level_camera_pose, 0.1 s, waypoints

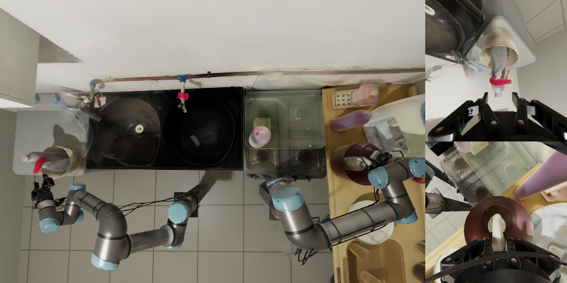R 687 1217 -24, 0 100 1, 61 -1 80, 28. L -1069 1198 -109, -59 41 70, -75 4 -66, 63. Camera 1531, -9 99 8, 100 9 0
R672804244500600501561499580028 L233800223441541570425504434063

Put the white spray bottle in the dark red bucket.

R665805239500600501556499583000 L233800223441542569425503434064
